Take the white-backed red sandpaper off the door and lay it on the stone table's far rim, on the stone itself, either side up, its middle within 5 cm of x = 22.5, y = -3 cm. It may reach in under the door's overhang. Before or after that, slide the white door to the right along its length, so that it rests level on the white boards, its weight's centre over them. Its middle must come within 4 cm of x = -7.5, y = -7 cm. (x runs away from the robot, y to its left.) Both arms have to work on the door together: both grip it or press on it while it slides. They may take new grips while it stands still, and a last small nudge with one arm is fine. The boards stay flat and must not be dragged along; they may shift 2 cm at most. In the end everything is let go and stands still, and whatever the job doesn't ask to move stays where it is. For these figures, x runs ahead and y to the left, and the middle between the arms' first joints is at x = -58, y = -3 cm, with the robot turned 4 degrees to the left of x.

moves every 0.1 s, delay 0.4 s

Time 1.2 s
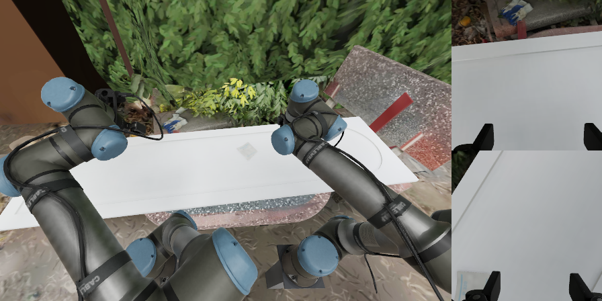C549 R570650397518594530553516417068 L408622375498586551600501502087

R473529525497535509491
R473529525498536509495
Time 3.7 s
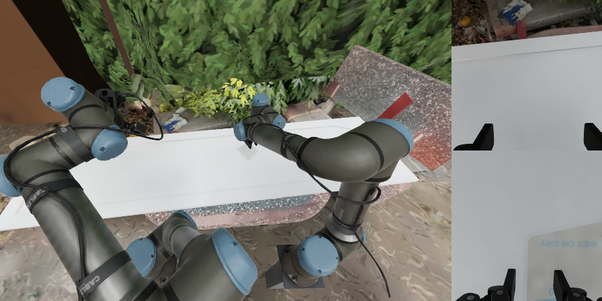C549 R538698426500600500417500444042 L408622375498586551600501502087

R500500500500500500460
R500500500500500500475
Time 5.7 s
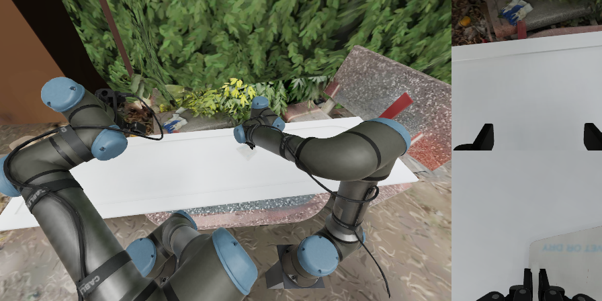C549 R538700426500600500417500444009 L408622375498586551600501502087

R492453518501495500492
R490466522500490500492
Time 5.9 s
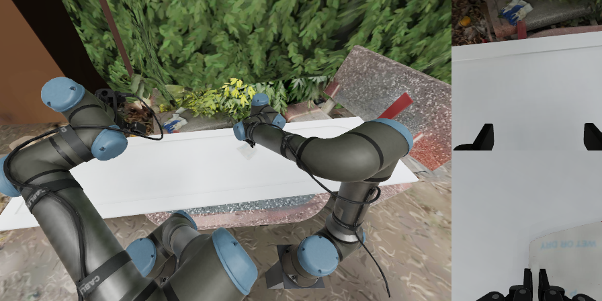C549 R538695426500600499417500444009 L408622375498586551600501502087

R486483530500481500492
R483489535500476500492
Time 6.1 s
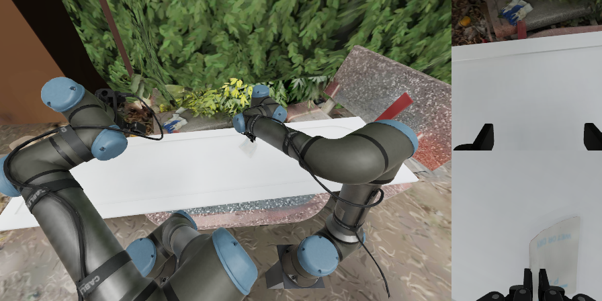C549 R537685428500600499417500444009 L408622375498586551600501502087

R479498544500471500492
R477501549500470500492
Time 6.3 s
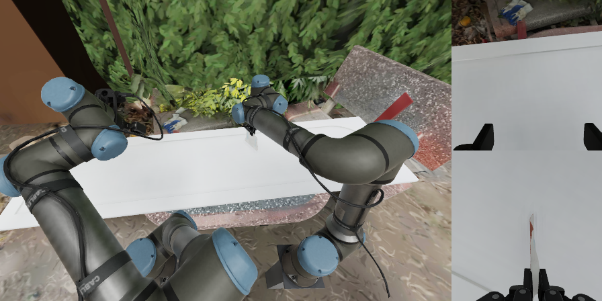C549 R535676431500600500419500442009 L408622375498586551600501502087

R475504552500468500492
R475505552500468500492
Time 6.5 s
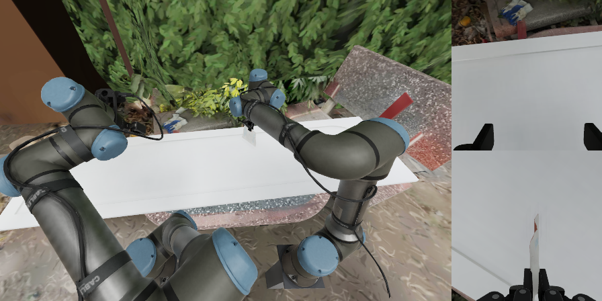C549 R532673437500600500427500432009 L408622375498586551600501502087

R475505552500468499492
R475505553500469500492
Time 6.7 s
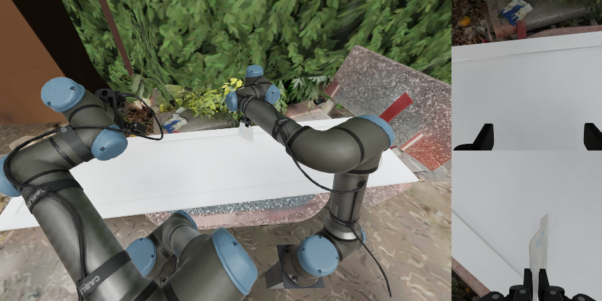C549 R528672445500600500441500420009 L408622375498586551600501502087

R477504548500471500492
R479504544500473500492
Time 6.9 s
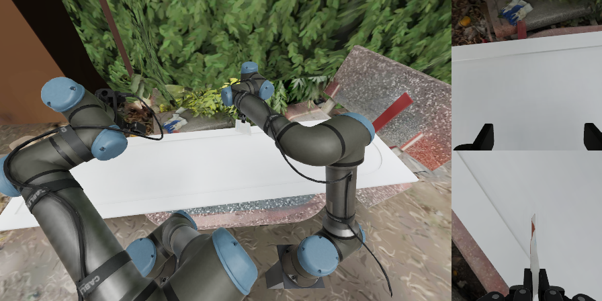C549 R524673455500600500458500409009 L408622375498586551600501502087

R485503531500481500492
R490503521500487500492
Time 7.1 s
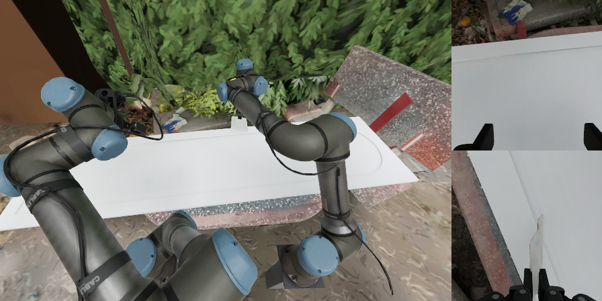C549 R519674464500600500477500403009 L408622375498586551600501502087

R496502508499495500492
R499501503
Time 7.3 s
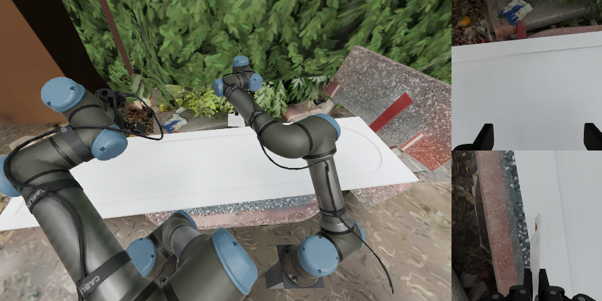C549 R515674473500600500496500400009 L408622375498586551600501502087

hold
hold
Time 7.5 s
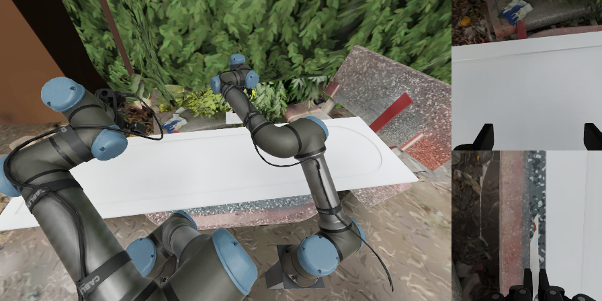C549 R512675479500600500508500400009 L408622375498586551600501502087

hold
hold
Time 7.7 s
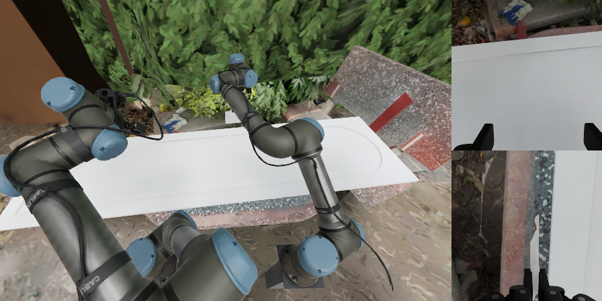C549 R511675480500600500511500401009 L408622375498586551600501502087

R500506500
R500513500
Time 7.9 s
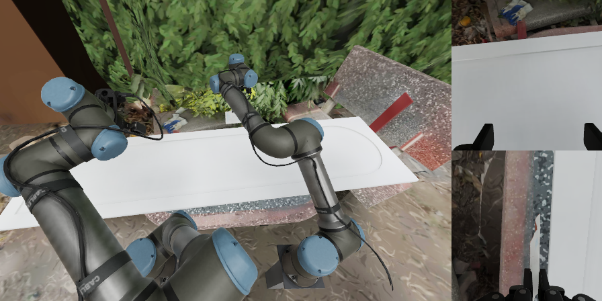C549 R511675480500600499511499401009 L408622375498586551600501502087

R500528499
R500537498
R500547497
R500548497
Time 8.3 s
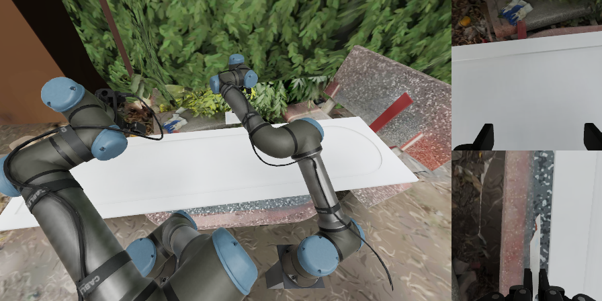C549 R511677480500600499511499401009 L408622375498586551600501502087

R500546500
R499542502
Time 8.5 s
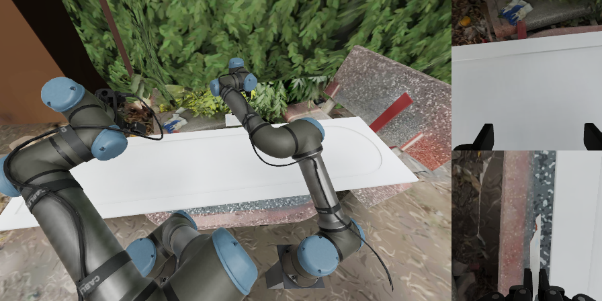C549 R511682480500600499511499401009 L408622375498586551600501502087

R498533512
R498529518
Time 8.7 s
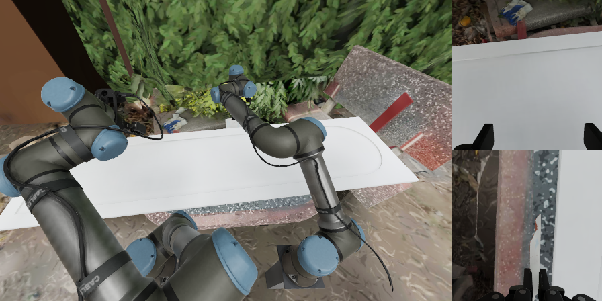C549 R512691479500600499511499401009 L408622375498586551600501502087

R497522525
R497522525
